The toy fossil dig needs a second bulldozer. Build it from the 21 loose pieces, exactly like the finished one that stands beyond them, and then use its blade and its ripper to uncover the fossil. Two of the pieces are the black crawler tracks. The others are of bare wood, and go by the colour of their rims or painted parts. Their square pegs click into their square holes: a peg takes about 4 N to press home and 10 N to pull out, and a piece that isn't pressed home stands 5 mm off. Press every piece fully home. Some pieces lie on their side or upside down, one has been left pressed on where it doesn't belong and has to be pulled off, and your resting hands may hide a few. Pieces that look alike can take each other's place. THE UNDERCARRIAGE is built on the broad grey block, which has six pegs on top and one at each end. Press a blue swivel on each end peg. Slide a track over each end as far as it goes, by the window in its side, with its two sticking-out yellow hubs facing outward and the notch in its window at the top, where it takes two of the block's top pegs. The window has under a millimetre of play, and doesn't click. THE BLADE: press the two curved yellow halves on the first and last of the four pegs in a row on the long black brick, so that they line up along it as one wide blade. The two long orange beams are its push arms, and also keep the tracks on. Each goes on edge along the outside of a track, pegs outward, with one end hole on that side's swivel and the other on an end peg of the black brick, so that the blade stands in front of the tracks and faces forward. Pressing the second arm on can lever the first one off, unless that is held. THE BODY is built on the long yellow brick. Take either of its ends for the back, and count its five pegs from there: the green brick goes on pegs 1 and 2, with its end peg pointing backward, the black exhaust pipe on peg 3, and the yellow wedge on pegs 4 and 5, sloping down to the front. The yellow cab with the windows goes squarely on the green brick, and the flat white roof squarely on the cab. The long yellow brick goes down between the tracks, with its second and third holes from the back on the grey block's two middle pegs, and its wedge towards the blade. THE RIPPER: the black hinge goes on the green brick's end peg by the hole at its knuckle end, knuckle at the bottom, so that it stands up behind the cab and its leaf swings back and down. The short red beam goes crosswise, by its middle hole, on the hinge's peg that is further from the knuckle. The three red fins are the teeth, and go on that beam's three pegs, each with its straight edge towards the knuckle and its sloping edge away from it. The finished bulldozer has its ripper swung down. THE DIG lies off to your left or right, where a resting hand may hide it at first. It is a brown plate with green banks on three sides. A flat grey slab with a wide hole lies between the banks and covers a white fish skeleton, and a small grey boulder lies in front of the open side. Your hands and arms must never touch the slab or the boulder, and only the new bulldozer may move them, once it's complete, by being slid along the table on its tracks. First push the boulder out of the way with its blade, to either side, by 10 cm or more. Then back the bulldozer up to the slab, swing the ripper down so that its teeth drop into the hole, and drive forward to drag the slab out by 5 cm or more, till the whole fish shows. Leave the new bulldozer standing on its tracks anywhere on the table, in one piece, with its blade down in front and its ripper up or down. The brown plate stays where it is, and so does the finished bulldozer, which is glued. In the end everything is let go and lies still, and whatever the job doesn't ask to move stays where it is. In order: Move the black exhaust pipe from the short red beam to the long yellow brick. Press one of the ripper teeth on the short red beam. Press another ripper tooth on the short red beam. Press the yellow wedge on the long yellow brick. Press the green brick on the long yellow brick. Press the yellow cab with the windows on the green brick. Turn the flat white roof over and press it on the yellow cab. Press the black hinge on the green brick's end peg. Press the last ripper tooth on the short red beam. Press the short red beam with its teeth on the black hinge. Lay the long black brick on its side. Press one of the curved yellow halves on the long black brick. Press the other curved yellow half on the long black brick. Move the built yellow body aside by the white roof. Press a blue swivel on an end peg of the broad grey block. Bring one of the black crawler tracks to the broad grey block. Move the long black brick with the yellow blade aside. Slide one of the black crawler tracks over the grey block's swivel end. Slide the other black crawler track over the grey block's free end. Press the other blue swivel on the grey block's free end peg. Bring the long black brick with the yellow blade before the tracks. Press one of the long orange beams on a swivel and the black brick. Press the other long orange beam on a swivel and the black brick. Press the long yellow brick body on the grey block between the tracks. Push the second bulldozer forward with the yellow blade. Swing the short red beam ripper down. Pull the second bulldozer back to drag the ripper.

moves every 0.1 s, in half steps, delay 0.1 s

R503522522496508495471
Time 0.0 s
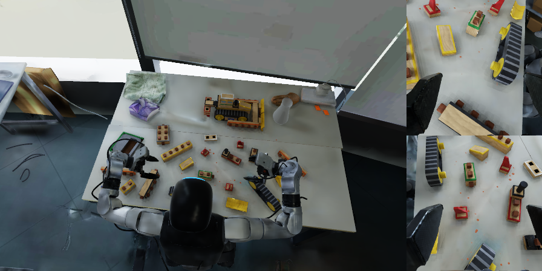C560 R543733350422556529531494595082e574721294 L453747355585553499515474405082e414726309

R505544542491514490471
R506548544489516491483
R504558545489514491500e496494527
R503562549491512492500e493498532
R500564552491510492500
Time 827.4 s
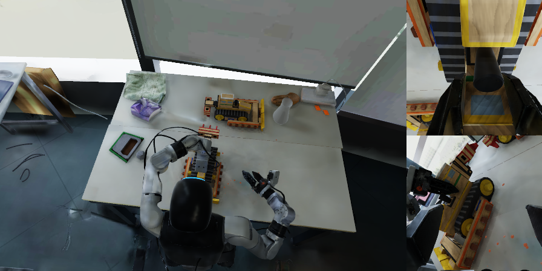C560 R548749353444517581562574526081e559747277 L502754374503596528401498517032e461702342

L496512493
L490524489496498501490
L489534485495500504490
L489546480492504507490
L488550476488506508490
L488552476484506509490
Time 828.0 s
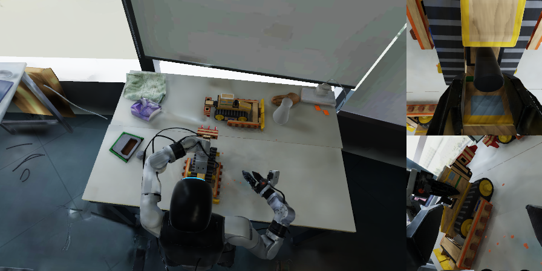C560 R548749353444517581562574526081e559747277 L501755374503596527401499515032e459703342

L488548476488506508490
L488548475491506505490
L490546476492504509490
L492546475489504512490
L493534483492504509490
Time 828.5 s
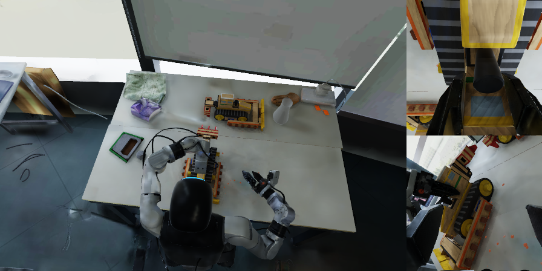C560 R548749353444517581562574526081e559747277 L501756374504596528401499515032e459703342

L495520491495502504490
L499510496498502501490
L503502501500502500490
L503502501
L503502501501502502490
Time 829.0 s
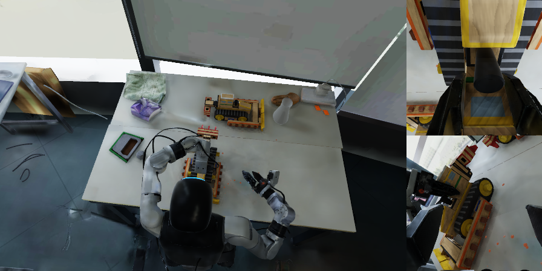C560 R548749353444517581562574526081e559747277 L501756374503596528401499516032e460703342

hold
hold
hold
hold
hold
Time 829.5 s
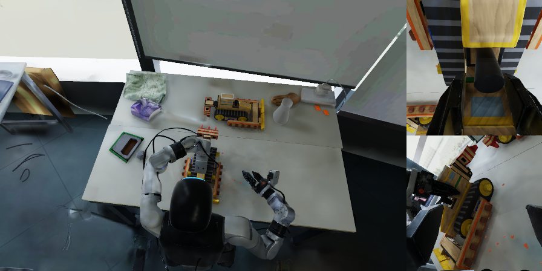C560 R548749353444517581562574526081e559747277 L501756374502596528401498516032e460703342

hold
L502502499502500499526
L502502499502502499526
L502500499501502497522
L508492506
L508492506
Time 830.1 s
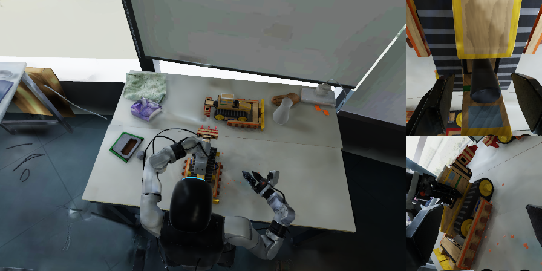C560 R548749353444517581562574526081e559747277 L500757373501596526402496517056e460704342

L508492506
L508492506
L508492506
L508492506
L506490498509498495500
L505486488517498494500
L502482474529500491500
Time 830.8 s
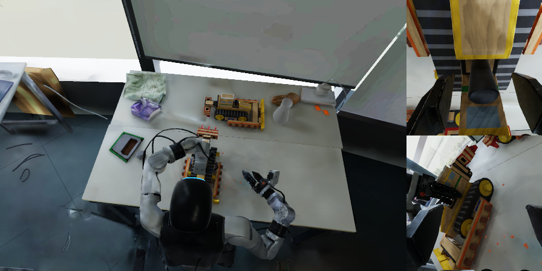C560 R548749353444517581562574526081e559747277 L499757372501596528401496516057e458704342

L505480465536500488500
L505482458542500487500
L509486457544502486500
L510486474532502488500
L510492478528502489500e502498499
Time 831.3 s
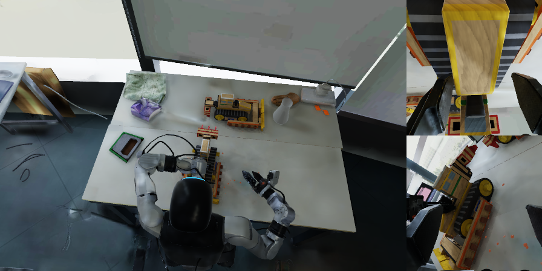C560 R548749353444517581562574526081e559747277 L497757363503587549401495515057e450705342

L507496483526500490500e509496501
L506502479526502490500
L508498487520502489500
L510496491518502490500
L510496491516502491500e520494502
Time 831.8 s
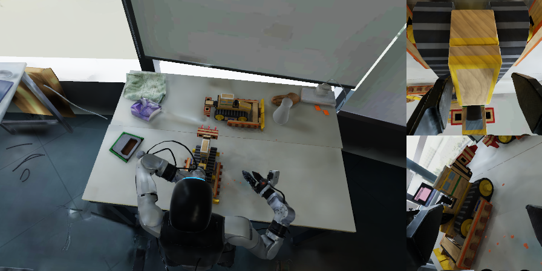C560 R548749353444517581562574526081e559747277 L496758359505579561401495514057e451707342

L511498488516502491500e526490502
L509500489514502491500
L508500493510502491500
L509496495510504491500
L511496494508504493500e523490501
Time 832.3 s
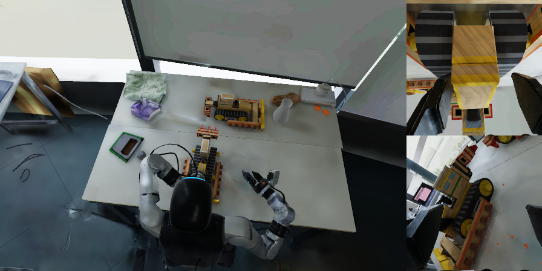C560 R548749353444517581562574526081e559747277 L496759357505574567401496513057e455707342

L513496494506504494500e523488501
L510496497504502492500
L506498498502502493500
L510494499502504493500
L513494500502504493500
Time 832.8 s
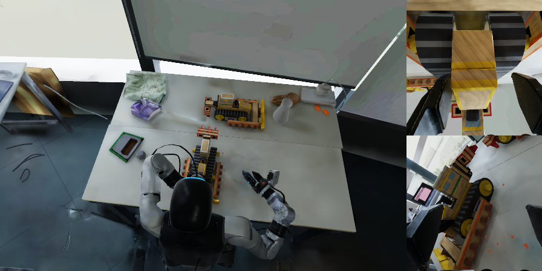C560 R548749353444517581562574526081e559747277 L496760356506572569401496513057e457706342

L513492500502504493500
L513492500502504493500
L513494500502504493500
L513492500502504493500
L513492500502504493500
L513494500502504493500
L513492500502504493500
L513492500502504493500
L517486501503504491494
L523480499505506488494
L525480500506506486500
L528484502508508485500e518482498
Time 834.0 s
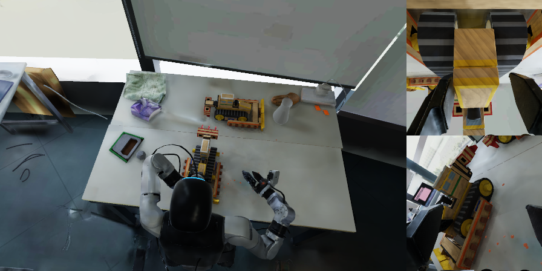C560 R548749353445517581562574526081e559747277 L496759356507571570401497513051e457706342

L523488501506506487500e518484498
L516492499503506491500
L508496498500502494500
L510494499500504494500
L510494499500502494500
